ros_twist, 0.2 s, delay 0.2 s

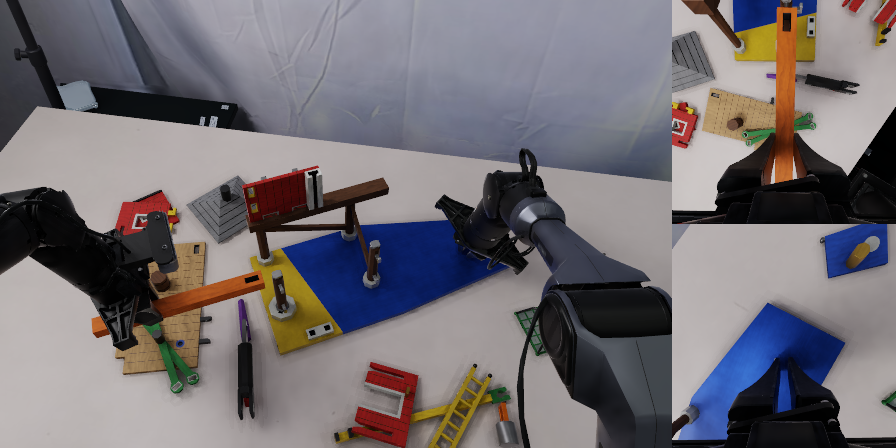R 510 -195 24, 28 6 -96, -54 -82 -20, 9. L 269 240 126, 12 -22 -97, -87 -49 0, 22. Camera -16 -55 734, 60 10 -79, 16 -99 0

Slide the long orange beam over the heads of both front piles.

right_twist: {linear: {x: 0.000, y: -0.002, z: 0.000}, angular: {x: 0.00, y: 0.00, z: 0.00}}
right_gripper: {position: 0.008}
left_twist: {linear: {x: 0.006, y: -0.018, z: 0.000}, angular: {x: -0.02, y: 0.01, z: 0.00}}
left_gripper: {position: 0.000}
